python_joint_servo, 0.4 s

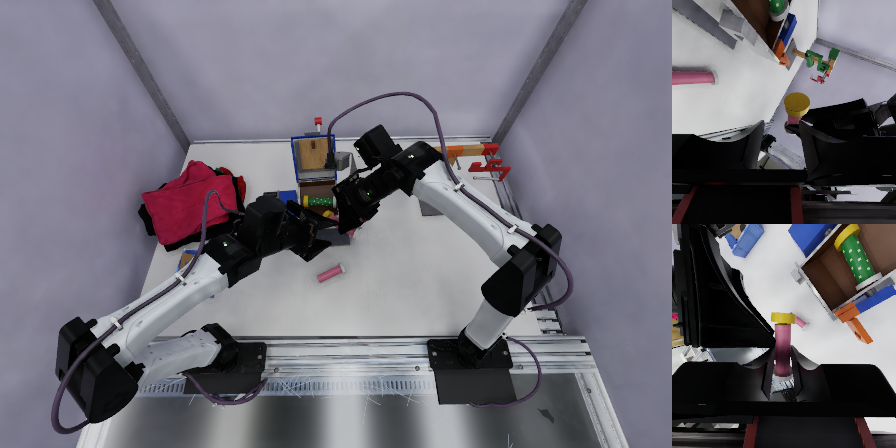R joints 38 100 100 -62 -30 -2, 255 0 233, 1 65 -76, 74 -52 -43, 23. L joints -38 64 47 -18 7 -94, 242 39 225, 57 -61 -55, 48 -29 82, 55. Camera -114 14 860, 51 1 -86, -1 -100 -2
right.servo_j([0.660, 1.749, 1.743, -1.086, -0.528, -0.043])
right.gripper.move(0.023)
left.servo_j([-0.671, 1.118, 0.829, -0.311, 0.122, -1.635])
left.gripper.move(0.055)

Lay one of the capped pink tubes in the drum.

right.servo_j([0.694, 2.053, 2.111, -1.017, -0.425, -0.749])
right.gripper.move(0.000)
left.servo_j([-0.441, 0.792, 0.733, -0.539, 0.262, -0.919])
left.gripper.move(0.054)
